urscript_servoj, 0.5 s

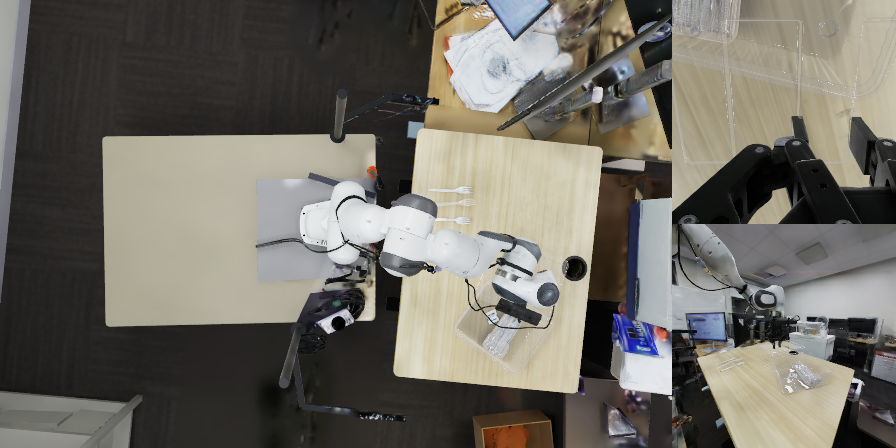R joints -6 13 -15 -115 5 129 -90, 556 -213 141, 1 -1 -100, -92 39 -1, 34. Camera -66 0 2023, 2 0 -100, 100 -2 2
servoj([-0.1093, 0.2319, -0.2664, -2.0123, 0.0893, 2.2561, -1.5738])
rq_move(155)

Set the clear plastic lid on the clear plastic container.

servoj([-0.1847, 0.2492, -0.3133, -1.9815, 0.1189, 2.2212, -1.6452])
rq_move(255)
